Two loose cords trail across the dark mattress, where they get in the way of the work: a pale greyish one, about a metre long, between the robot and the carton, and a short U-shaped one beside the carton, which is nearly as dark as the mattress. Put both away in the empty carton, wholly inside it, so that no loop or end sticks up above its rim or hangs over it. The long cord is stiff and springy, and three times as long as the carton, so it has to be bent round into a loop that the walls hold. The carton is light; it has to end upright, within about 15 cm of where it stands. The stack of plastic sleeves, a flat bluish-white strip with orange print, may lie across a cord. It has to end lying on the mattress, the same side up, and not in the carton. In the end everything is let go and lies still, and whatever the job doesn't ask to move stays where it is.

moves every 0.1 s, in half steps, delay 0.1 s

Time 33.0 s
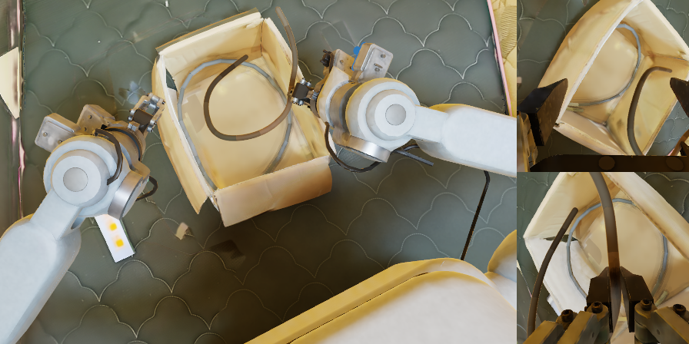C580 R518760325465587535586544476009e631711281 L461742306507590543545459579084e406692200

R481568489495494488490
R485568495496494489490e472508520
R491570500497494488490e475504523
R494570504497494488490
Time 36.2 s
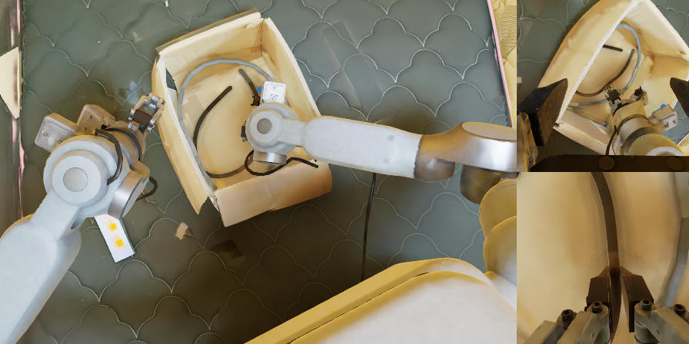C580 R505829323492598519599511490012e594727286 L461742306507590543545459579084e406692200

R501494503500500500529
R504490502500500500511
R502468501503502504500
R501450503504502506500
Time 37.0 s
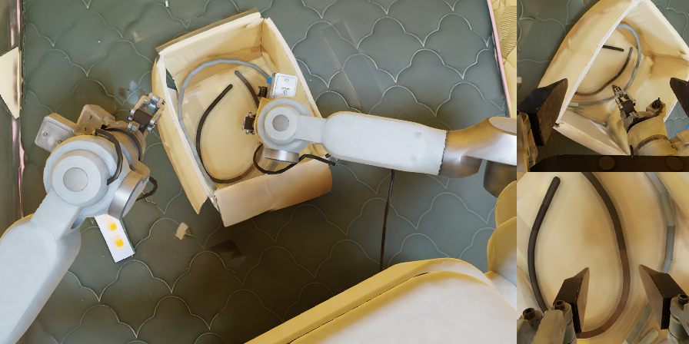C580 R505811324484596524597519488044e604724287 L461742306507590543545459579084e406692200

R500388500506504519500e554484489
R502388496508502520500e553484488
R507388495510504520500
R511388492509504522500
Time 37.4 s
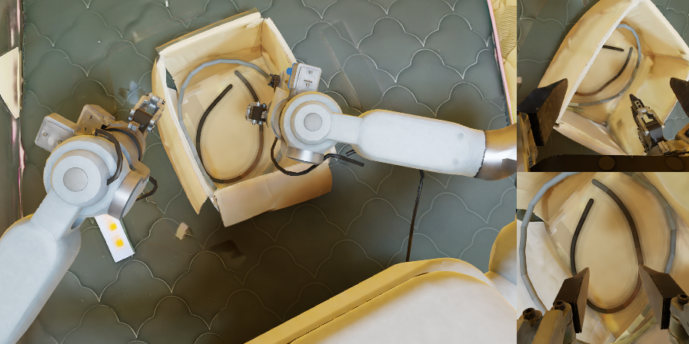C580 R505789325473591530594532486044e615719285 L461742306507590543545459579084e406692200

R514390494507502521510
R521392499506502519510
R531398509503502512523
R540400518498502508518
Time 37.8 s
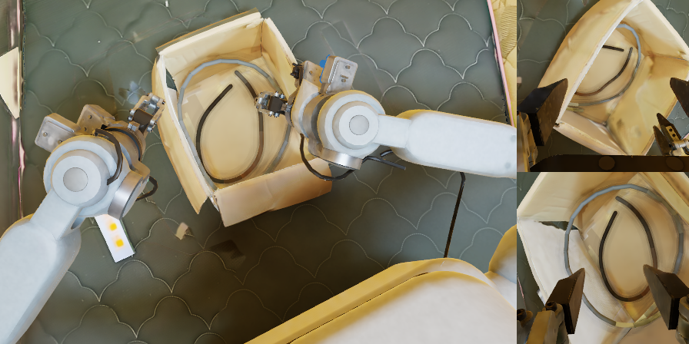C580 R509768324462586534588545485055e627712284 L461742306507590543545459579084e406692200

R545408526496504503522
R544412533496504500513
R532434527497502501508
R523452525
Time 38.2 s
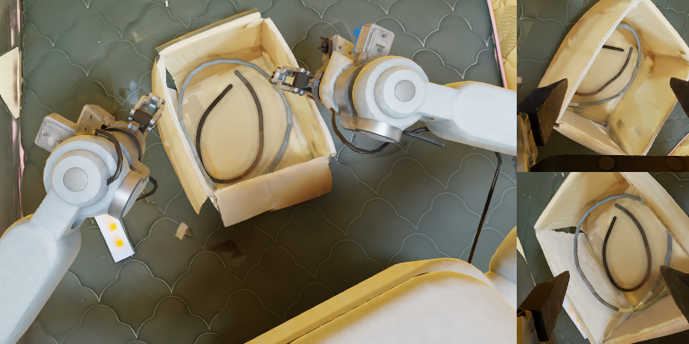C580 R518752328461587531587546481078e634703287 L461742306507590543545459579084e406692200

R512478508e514470513
R505490504e505480512
hold
hold
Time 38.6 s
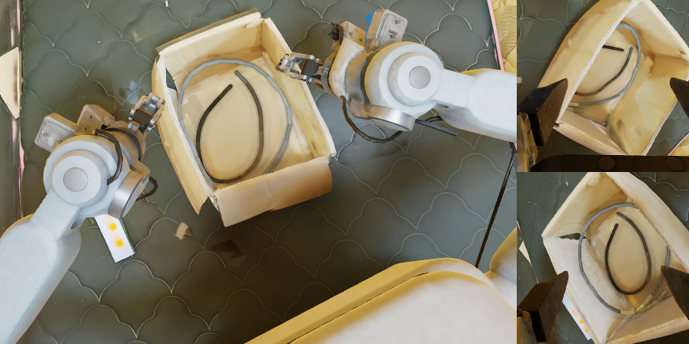C580 R520747330461586532587546481080e637698288 L461742306507590543545459579084e406692200

hold
hold
hold
hold
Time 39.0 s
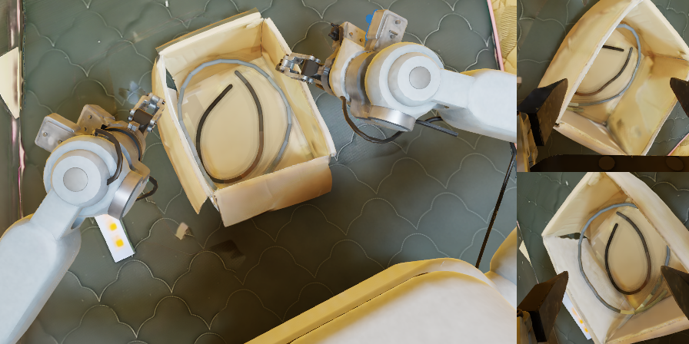C580 R520747330461586532587546481080e637698288 L461742306507590543545459579084e406692200

hold
hold
hold
hold
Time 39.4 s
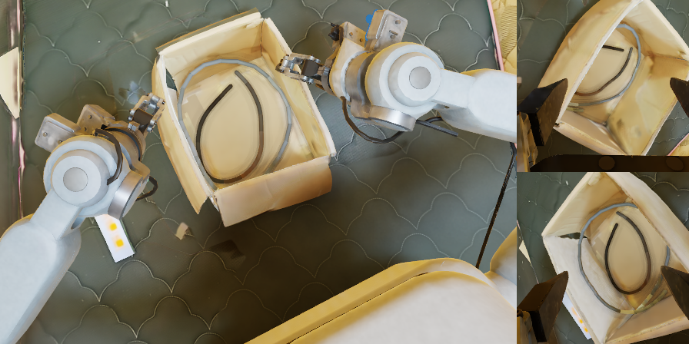C580 R520747330461586532587546481080e637698288 L461742306507590543545459579084e406692200

hold
hold
hold
hold
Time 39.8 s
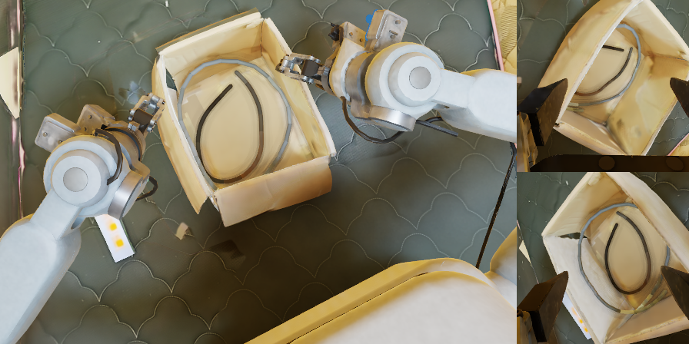C580 R520747330461586532587546481080e637698288 L461742306507590543545459579084e406692200

done
